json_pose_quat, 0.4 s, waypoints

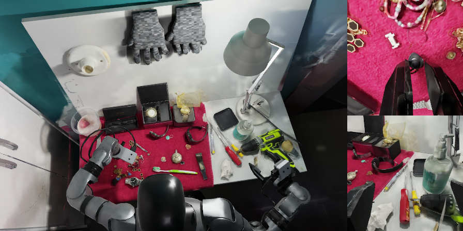R 164 -347 173, 84 48 -26, 47 -88 -9, 80. L 272 202 32, 0 1 -100, -87 48 0, 16. Camera 3 -24 1089, 38 -3 -93, -11 -99 -2
{"right": {"position": [0.164, -0.347, 0.173], "rotation": [0.182, -0.776, -0.167, -0.580], "gripper": 0.080}, "left": {"position": [0.272, 0.202, 0.032], "rotation": [0.003, -0.508, 0.862, 0.002], "gripper": 0.016}}

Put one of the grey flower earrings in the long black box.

{"left": {"position": [0.335, 0.210, 0.083], "rotation": [0.082, -0.559, 0.825, -0.013], "gripper": 0.001}}
